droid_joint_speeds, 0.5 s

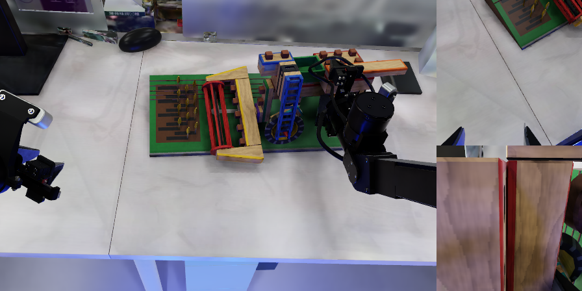R joints 9 115 63 47 0 89, 564 -208 149, 98 16 -12, -12 -4 -99, 79. L joints 3 55 56 -46 18 20, 283 264 202, 65 -28 -71, -40 -92 -1, 44. Camera -10 8 700, 57 0 -82, 7 -100 5

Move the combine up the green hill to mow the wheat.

[0.00, 0.01, 0.01, 0.00, 0.00, 0.00, 0.55, 0.00, 0.00, 0.00, 0.00, 0.00, 0.00, 0.49]
